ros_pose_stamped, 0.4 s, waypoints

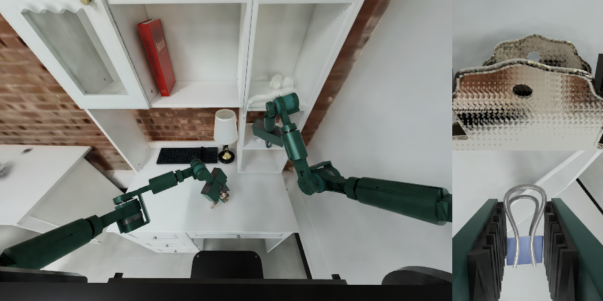R 605 -223 309, 35 -26 -90, -59 -81 0, 18. L 433 13 69, -4 -41 -91, -91 38 -14, 66. Base. Camera 59 0 837, 68 1 -73, 1 -100 0
right_pose: {position: {x: 0.6051, y: -0.2234, z: 0.3086}, orientation: {x: 0.926, y: -0.303, z: 0.214, w: 0.069}}
right_gripper: {position: 0.0176}
left_pose: {position: {x: 0.4326, y: 0.0134, z: 0.0691}, orientation: {x: 0.530, y: -0.822, z: 0.165, w: 0.128}}
left_gripper: {position: 0.0657}
base: {forward: 0.0000, left: 0.0000, turn_left: 0.000}

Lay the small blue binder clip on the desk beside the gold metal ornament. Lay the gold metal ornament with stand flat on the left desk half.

right_pose: {position: {x: 0.6054, y: -0.2300, z: 0.3091}, orientation: {x: 0.926, y: -0.301, z: 0.216, w: 0.070}}
right_gripper: {position: 0.0000}
left_pose: {position: {x: 0.4331, y: 0.0133, z: 0.0696}, orientation: {x: 0.531, y: -0.821, z: 0.166, w: 0.129}}
left_gripper: {position: 0.0245}
base: {forward: 0.0000, left: 0.0015, turn_left: -0.001}
